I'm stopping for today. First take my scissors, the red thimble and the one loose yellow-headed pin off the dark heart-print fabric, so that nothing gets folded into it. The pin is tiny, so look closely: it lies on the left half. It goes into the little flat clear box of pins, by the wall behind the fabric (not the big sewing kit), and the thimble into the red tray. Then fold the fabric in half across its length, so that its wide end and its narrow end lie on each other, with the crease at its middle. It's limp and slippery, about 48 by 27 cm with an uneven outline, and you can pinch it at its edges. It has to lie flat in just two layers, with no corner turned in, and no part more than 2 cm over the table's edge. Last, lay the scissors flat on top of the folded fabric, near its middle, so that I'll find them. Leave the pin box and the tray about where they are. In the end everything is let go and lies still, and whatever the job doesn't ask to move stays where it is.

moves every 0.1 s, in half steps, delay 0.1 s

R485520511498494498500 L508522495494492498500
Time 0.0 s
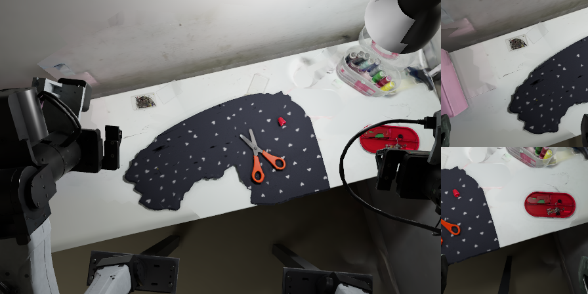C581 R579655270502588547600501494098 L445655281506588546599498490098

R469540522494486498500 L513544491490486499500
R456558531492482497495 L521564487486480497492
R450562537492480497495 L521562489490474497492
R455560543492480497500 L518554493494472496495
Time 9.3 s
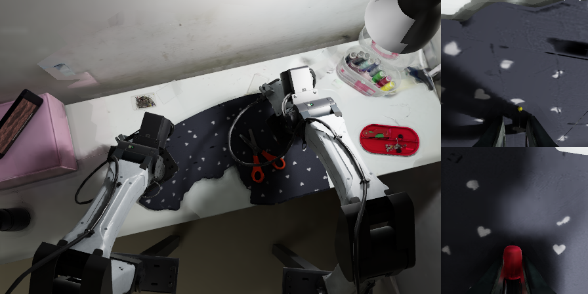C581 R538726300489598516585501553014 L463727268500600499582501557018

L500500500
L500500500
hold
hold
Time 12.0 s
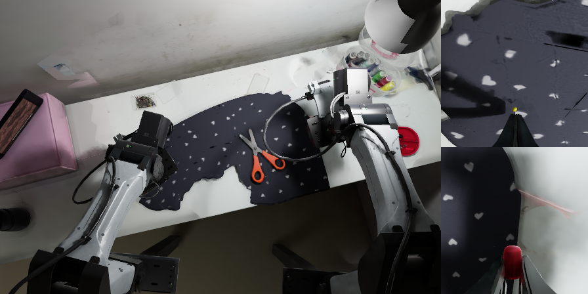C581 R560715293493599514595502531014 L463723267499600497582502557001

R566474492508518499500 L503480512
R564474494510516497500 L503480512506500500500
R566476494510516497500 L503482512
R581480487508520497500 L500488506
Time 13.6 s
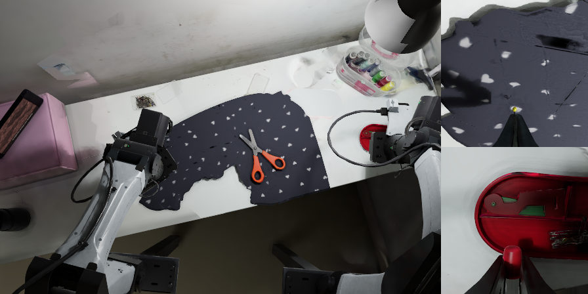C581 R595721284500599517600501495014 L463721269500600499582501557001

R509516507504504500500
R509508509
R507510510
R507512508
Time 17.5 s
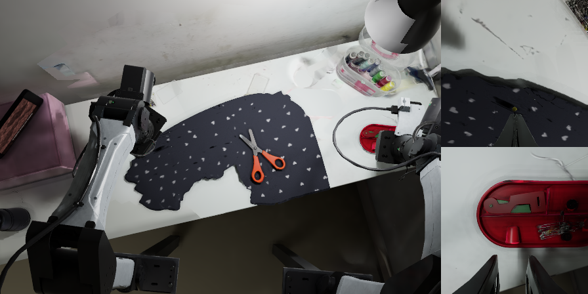C581 R596712284504596526599500488023 L458713290499600504555497584001

R449458455508514499500 L481502539498460502500
R447462453508516499500 L477504544498456502500
R449466451510518497500 L475504548498450502500
R452474449510518497506 L474510556498446502500
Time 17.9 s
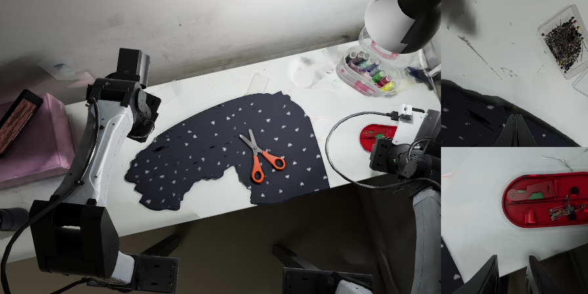C581 R588702279505594534598501482023 L456713299498600505538496593001

R459478455508518497506 L474514554500446502500
R478490469504514498500 L480514529498460502500
R491504481500510498500 L483518519496464502500
R499514486498508498500 L485522519498466502500
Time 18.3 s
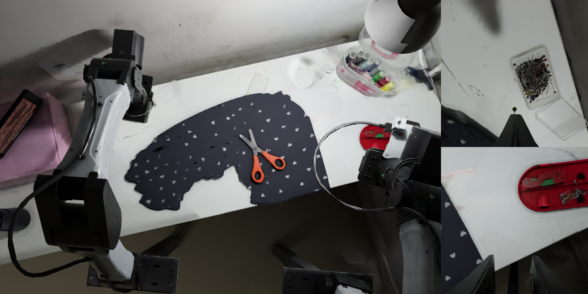C581 R582697274508592539597502477028 L453715308496600506516495598001

R501514490498504496500 L487520517498472502500
R499510492 L487526509498480502500
R500500500500500500500 L500500500500500500500
R500500500 L500500500500500500500
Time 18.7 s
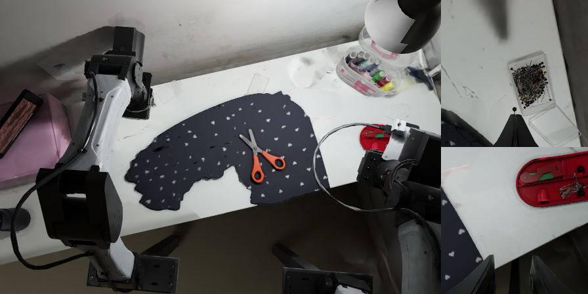C581 R582698273508592537597502475028 L453716309496600505509496599001

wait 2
L500504502508498499500
L498508506518494499500
L499512508528486498500
L497504512538482497500
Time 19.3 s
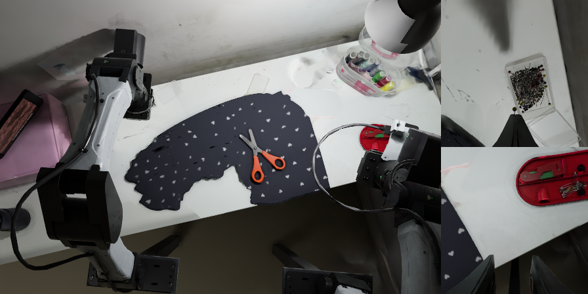C581 R582698273508592537597502475028 L453719309496600507508493599001

L497492522548478497500
L496488532554476496500
L494490536554474496500
L495492538554474496500
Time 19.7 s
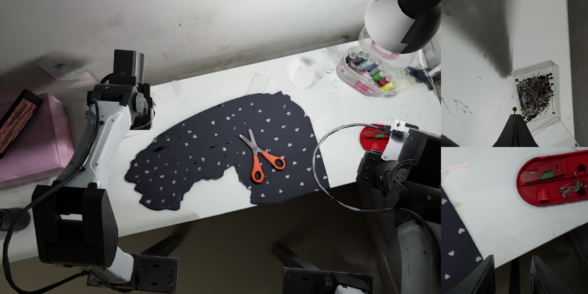C581 R582698273508592537597502475028 L453722308496597522499478597001

L495492538550476497500
L497488538548478497500
L498482536538484497500
L500482530528490498500
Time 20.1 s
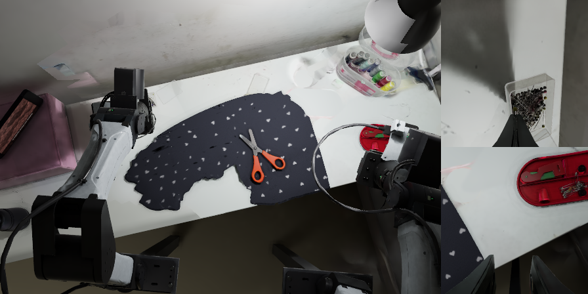C581 R582698273508592538597502475028 L451725310493592538489461591001

L502486524520494499500
L501496514514496499500
L502500504510498499500
L502500502506498500500
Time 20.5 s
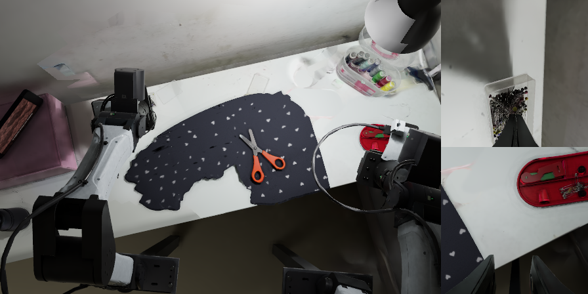C581 R582698273508592538597502475028 L451724314492589545486454588001

hold
hold
hold
hold
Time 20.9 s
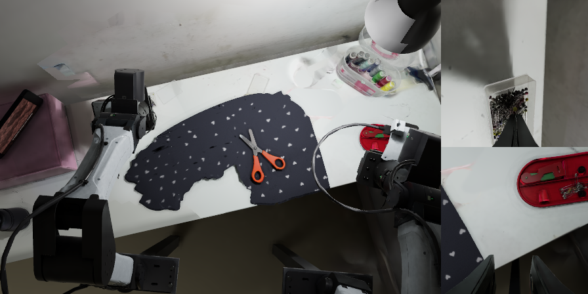C581 R582698273508592538597502475028 L451724314492588546486453587001

hold
hold
hold
L500494500
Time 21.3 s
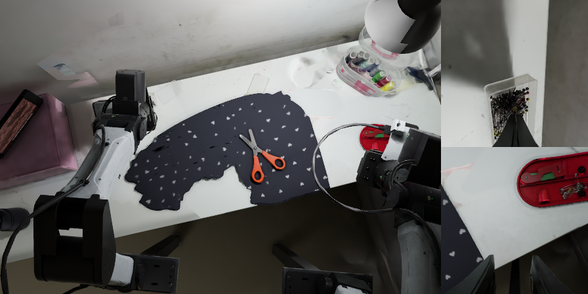C581 R582698273508592538597502475028 L452725314492588547486453587001

L500494500
L500494500
L500494500
L500496500
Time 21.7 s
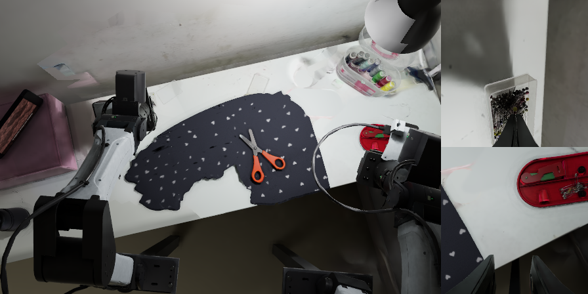C581 R582698273508592538597502475028 L451724314492588547485452587001

hold
hold
hold
L500500500500500500514
L500502500500500500512
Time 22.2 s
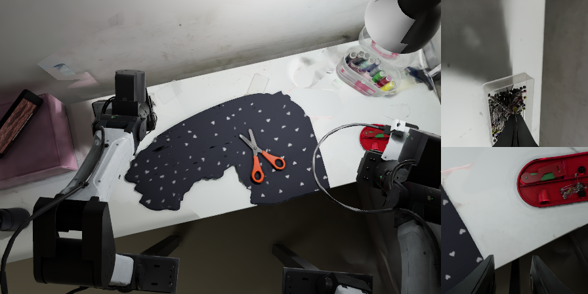C581 R582698273508592538597502475028 L451724314492588548485452586002

L500500500500500500509
hold
hold
hold
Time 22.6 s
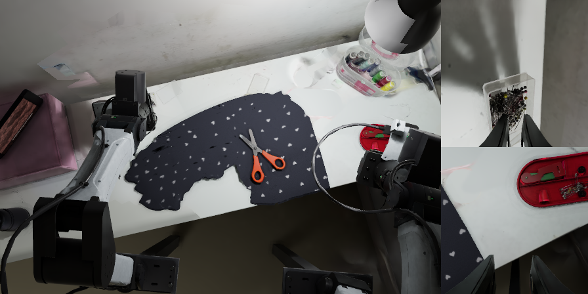C581 R582698273508592538597502475028 L451724314492588547485452586012

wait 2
L505478486
L512454471
L533442454494514504500
L550442442487526509500
L566468437477536512500
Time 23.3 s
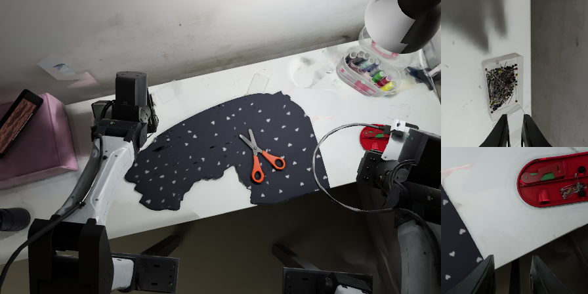C581 R582698273508592538597502475028 L455716311493586550488449585012

L572486441473540514500
L553494458477532512500
L553496460479532513507
L560496462481534513507
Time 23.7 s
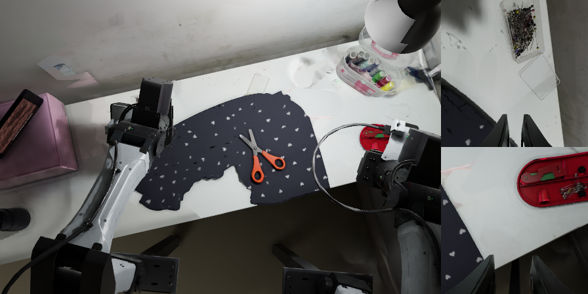C581 R582698273508592538597502475028 L467713303498590543506457590014

L552496470483530511500
L560498470483532511510
L560502468481534513510
L548510471481528513506
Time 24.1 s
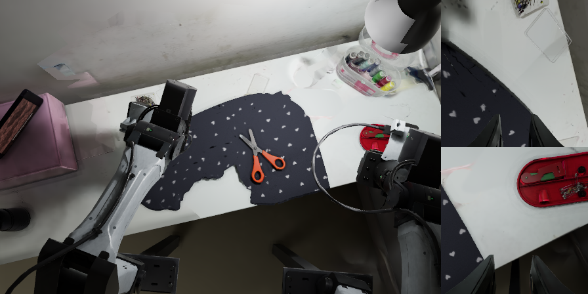C581 R582698273508592538597502475028 L477710299501592539522462590025

L556514466479532513510
L558514464477534516510
L548512469479530513506
L558510466479532513510
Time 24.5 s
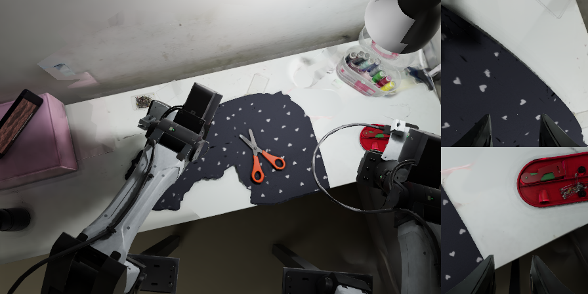C581 R582698273508592538597502475028 L487710295503594533538468587037

L560512462477534516510
L550514467479530513506
L558514464477532514510
L557514460475534516510
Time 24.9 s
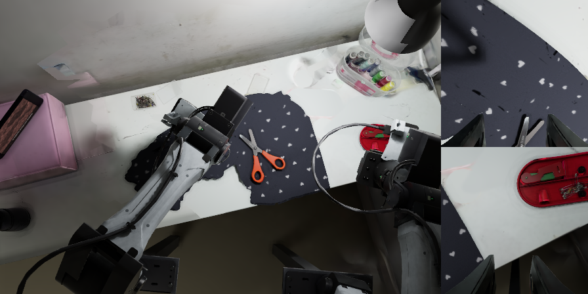C581 R582698273508592538597502475028 L498709291503596528553475581049

L550512467477530514506
L557514458477534514508
L557514454475536516508
L548516463477530516505
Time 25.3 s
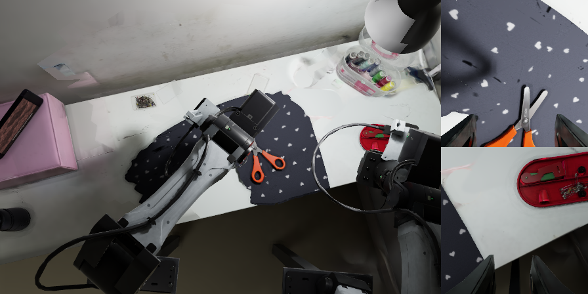C581 R582698273508592538597502475028 L508708287502598522566482573061

L549520461477530514500
L541524461475528516500
L540524463477528516500
L532524468479524513500
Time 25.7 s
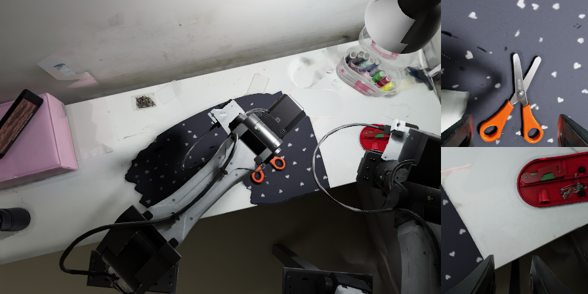C581 R582698273508592538597502475028 L518708284501599516576489564064

L518532471481518511500
L506536476483514511500
L505540480485512511500
L507538482487510509500
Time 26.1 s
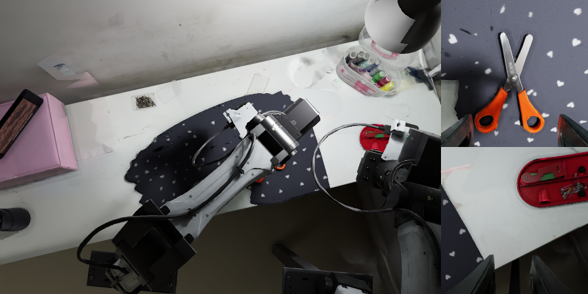C581 R582698273508592538597502475028 L522710282500599512582493557064

L509534483486510507500
L509532487488508507500
L509532489488508507500
L511534489488508507500
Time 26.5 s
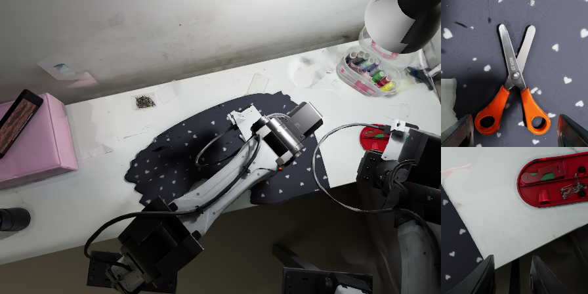C581 R582698273508592538597502475028 L523713280498599510583496555064

L507528489488508505500
L505524490490506505500
L501518492490504505500
L501518492492504505500
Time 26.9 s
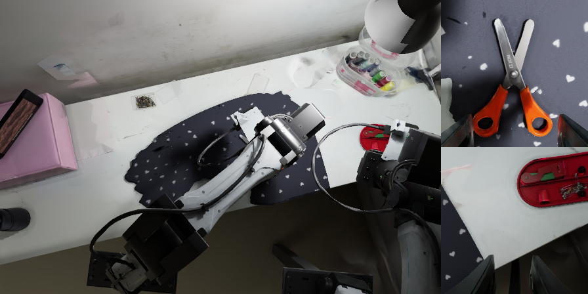C581 R582698273508592538597502475028 L524715280498600509584497554064

L501518492492504505500
L501518492492504505500
L500516494492504505500
L498510494494502502500
L496504496
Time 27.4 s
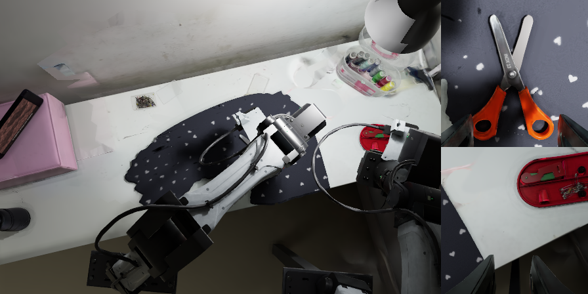C581 R582698273508592538597502475028 L525717279497600507585499552064

L496500496
L496498498
hold
hold
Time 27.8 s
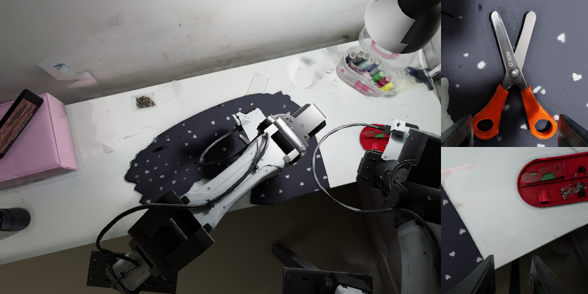C581 R582698273508592538597502475028 L525717279496600506586500552064

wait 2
L502514500504498502500
L502526498506498506500
L502530498506498506500
L500538496504498506500
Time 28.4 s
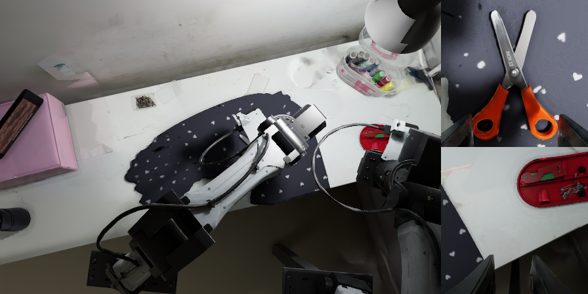C581 R582698273508592538597502475028 L525718278496600506586500551064

L496540500504498506500
L494538502504496504500
L496536504504496504500
L496534504
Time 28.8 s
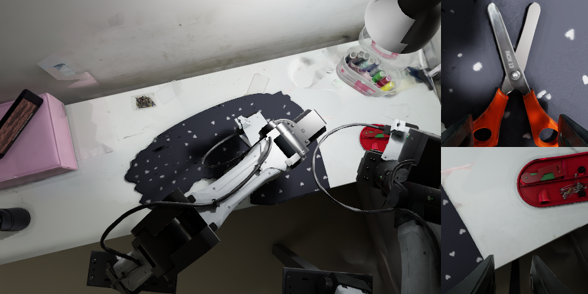C581 R582698273508592538597502475028 L525722278495600507586501551064

L498534504
L496530500
L494526500
L494522500
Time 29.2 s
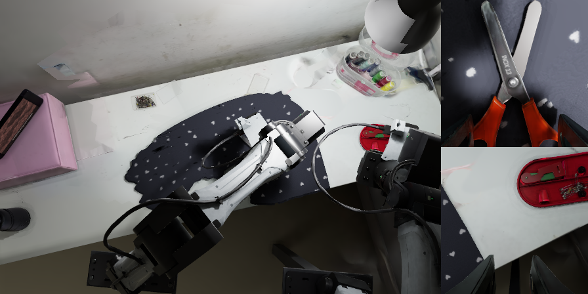C581 R582698273508592538597502475028 L525724278495600507586500551064

L494518500502498504495
L494516500502498504495
L494516500502498504490
L494516500502498504490
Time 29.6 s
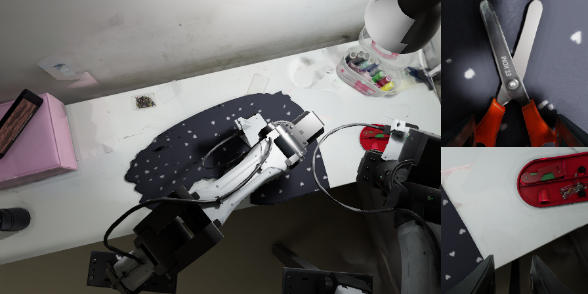C581 R582698273508592538597502475028 L525725278495600507586500551058

L494516500502498504490
L494514500502498504490
L496512498500498504490
L498506498500498502490
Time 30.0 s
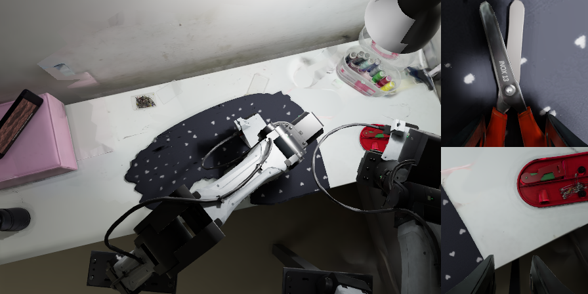C581 R582698273508592538597502475028 L525726278495600508586500552044

L498504498500498502490
L498504498498500500490
L498504498498500500490
L498504498498500500490
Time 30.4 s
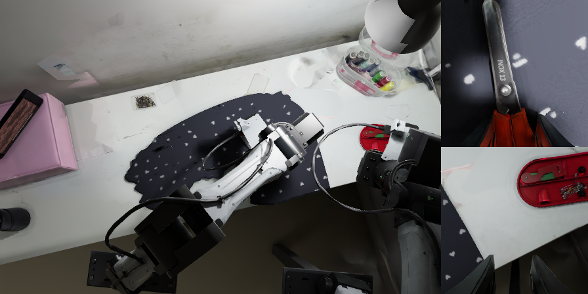C581 R582698273508592538597502475028 L525726279494599509585500552032

L498504498498500500495
L498504498498500500495
L498504496498500500495
L498504498498500500505
